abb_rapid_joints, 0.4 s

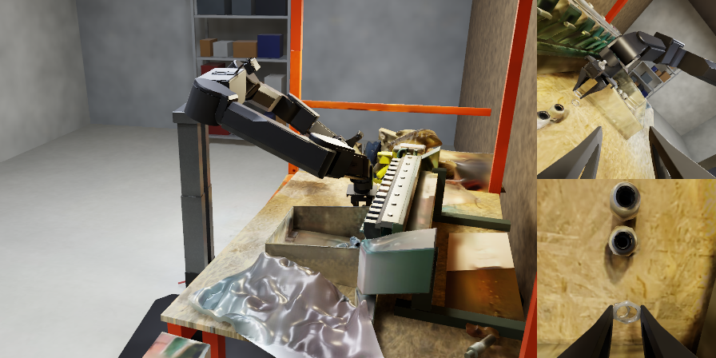R joints -68 11 98 -62 -62 25 53, 602 20 67, 8 22 -97, 99 -11 6, 26. L joints 45 -51 -78 62 120 -72 -32, 529 223 197, 10 -99 0, -71 -8 70, 45. Torso joints 37. Base. Camera 532 -1683 797, -15 93 -34, 99 16 0
T_ROB_R: MoveAbsJ [-68.0,10.9,98.1,-61.8,-61.8,25.1,52.7], vmax, fine, tool0;
T_ROB_R: g_MoveTo 25.7;
T_ROB_L: MoveAbsJ [45.2,-51.4,-78.4,61.9,119.5,-72.4,-32.2], vmax, fine, tool0;
T_ROB_L: g_MoveTo 45.0;
Set_torso [36.8];
Set_base [0.0,0.0,0.0];

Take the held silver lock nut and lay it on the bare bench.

T_ROB_R: MoveAbsJ [-67.9,16.4,93.5,-70.4,-52.3,27.7,39.5], vmax, fine, tool0;
T_ROB_R: g_MoveTo 0.0;
T_ROB_L: g_MoveTo 45.2;
